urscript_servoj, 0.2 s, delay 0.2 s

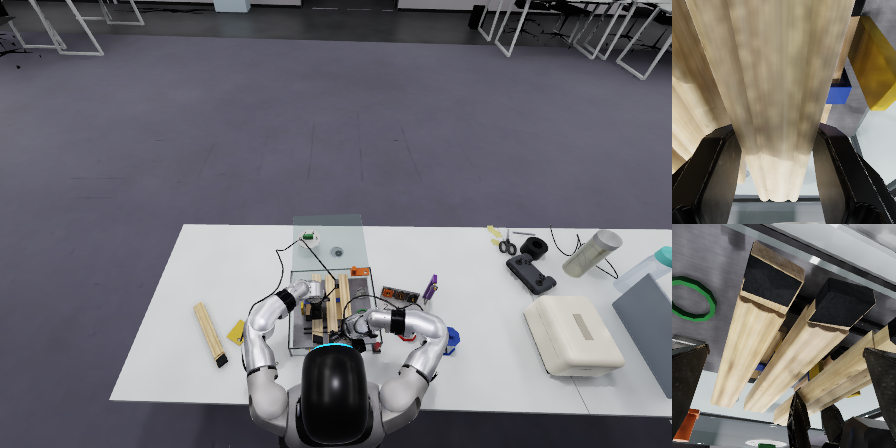R joints -78 -53 72 -27 -28 -31 71, 243 -43 107, 32 13 -94, -40 92 -1, 79. L joints -85 30 -85 30 29 -37 -59, 365 48 72, 33 0 -94, -3 100 -1, 34. Camera -108 13 1027, 65 -3 -76, -3 -100 2
servoj([-1.3596, -0.9327, 1.2597, -0.4776, -0.4885, -0.5362, 1.2380]) # right
rq_move(18) # right
servoj([-1.4861, 0.5188, -1.4832, 0.5279, 0.5015, -0.6384, -1.0274]) # left
rq_move(153) # left

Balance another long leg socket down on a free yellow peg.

rq_move(15) # right
servoj([-1.4579, 0.5001, -1.4976, 0.5408, 0.5359, -0.6150, -1.0004]) # left
rq_move(255) # left
